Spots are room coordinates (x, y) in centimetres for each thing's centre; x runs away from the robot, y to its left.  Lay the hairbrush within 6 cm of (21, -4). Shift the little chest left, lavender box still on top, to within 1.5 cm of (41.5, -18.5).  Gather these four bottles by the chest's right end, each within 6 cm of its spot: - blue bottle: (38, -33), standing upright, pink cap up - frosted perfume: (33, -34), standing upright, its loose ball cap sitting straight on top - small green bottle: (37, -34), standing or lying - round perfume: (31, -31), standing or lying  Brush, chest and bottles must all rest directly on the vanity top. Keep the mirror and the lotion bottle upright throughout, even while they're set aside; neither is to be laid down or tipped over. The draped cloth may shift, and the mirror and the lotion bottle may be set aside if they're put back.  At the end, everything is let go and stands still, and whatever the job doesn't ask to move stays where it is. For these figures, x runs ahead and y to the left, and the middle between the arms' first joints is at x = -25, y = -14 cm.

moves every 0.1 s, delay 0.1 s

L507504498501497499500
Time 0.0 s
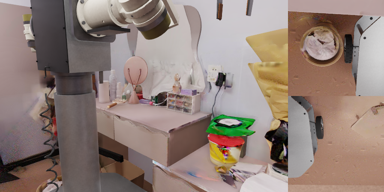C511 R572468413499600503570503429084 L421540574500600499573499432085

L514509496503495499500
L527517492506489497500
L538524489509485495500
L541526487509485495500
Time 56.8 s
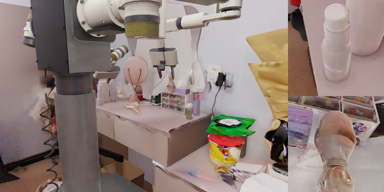C511 R533527529522586545410501543068 L429539570459554574587500549069

hold
R502505505 L498508505500500500476
R504510510 L496515509501500500475
R508520518 L491525515501500500490
R511526524499501501500 L489533520
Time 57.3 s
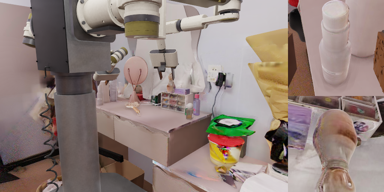C511 R536533536522586545410500543068 L427547575460553574588499548047

R509522521 L488525518
R506515517 L490515514
R505510514 L492510513
R506507513 L492508514
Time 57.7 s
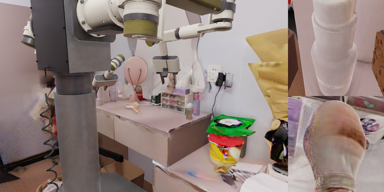C511 R539538542522587544410500544068 L424553581459553574587500548046

R506505513 L492507513
R506504513 L492506512
R505503513 L496503507
R505503512 L498501502
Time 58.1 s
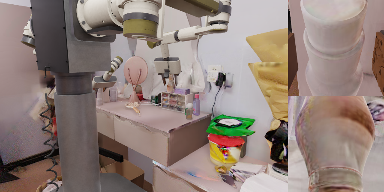C511 R542540548522587545410501544068 L421555585459553574587500549046

R503502506
hold
hold
hold
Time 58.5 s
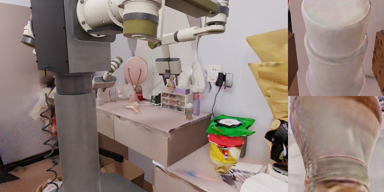C511 R543540549522587545410501544068 L421555585459553574587500549046

R500501502
R500502503
R500502502500500500460 L501500500500500500460
R500501500500500500460 L500500500500500500460
R500500500500500500460 L500500500500500500474
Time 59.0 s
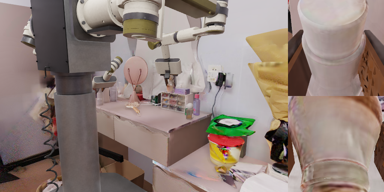C511 R543541550522587545410500544047 L421555585459553574587500549026

R500500500500500500460 L500500500500500500475
R500500500500500500460 L500500500500500500475
R500500500500500500460
R498495496 L501494500
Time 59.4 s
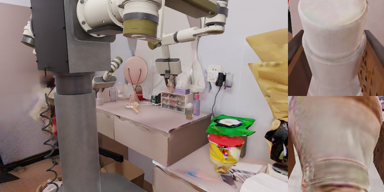C511 R543541550522587545410500544047 L421555585459553574587500549026

R495490493 L502489500
R486491483 L514490502
R479494474 L525493503
R481497476 L524495503
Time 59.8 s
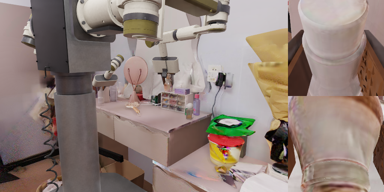C511 R536538543521587545410500543047 L426552586459553574587500549026

R486497481 L520496502
R493499490 L511498501
R498500498 L503499500
hold
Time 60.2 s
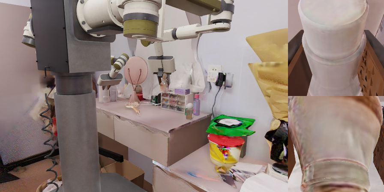C511 R531538538521587545409500542047 L431551586459553574587500548026

hold
R504503495500504500490 L509500504500502500490
R508506490500508500490 L518500507500505500490
R515513481500514500490 L532500515500509500490
R520518473500520500490 L542501522500511500490
